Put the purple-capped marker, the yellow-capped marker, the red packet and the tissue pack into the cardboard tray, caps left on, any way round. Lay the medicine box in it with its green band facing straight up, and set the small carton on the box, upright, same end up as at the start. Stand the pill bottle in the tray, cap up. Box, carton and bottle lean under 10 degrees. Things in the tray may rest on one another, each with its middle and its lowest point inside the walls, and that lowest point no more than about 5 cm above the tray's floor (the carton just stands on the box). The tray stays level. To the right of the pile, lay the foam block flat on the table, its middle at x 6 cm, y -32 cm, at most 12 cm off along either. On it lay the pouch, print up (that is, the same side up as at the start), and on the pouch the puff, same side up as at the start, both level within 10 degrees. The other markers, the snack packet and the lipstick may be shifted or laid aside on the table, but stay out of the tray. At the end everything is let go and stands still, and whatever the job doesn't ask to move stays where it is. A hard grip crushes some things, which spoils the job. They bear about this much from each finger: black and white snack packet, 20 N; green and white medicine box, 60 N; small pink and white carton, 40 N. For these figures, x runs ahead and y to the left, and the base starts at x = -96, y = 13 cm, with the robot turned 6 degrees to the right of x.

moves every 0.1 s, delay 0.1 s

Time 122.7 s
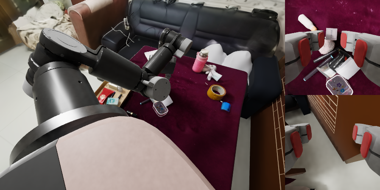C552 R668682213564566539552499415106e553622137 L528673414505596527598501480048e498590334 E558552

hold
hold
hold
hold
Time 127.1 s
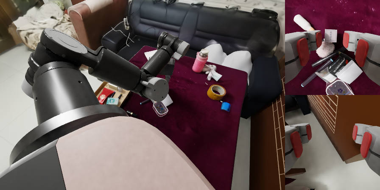C552 R668682213564566539552499415106e553622137 L529678415507596527597499477061e496592334 E558552

L500505501
L500506501
L500506501
L500505501
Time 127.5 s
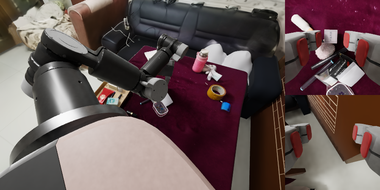C552 R668682213564566539552499415106e553622137 L529680416507596527597499476060e496593335 E558552

L500505501
L500504501
L500504501
L500504501
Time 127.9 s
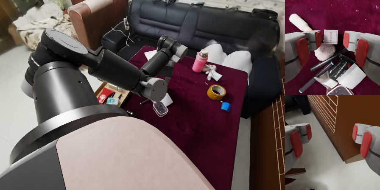C552 R668682213564566539552499415106e553622137 L529682416507596527597499476060e495593335 E558552

L500503501
L500502501
L500502500
L500503500
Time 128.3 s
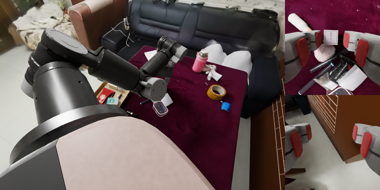C552 R668682213564566539552499415106e553622137 L529683417507596527597499476060e495593336 E558552

L500503501
L500502501
L500502501
L500502500
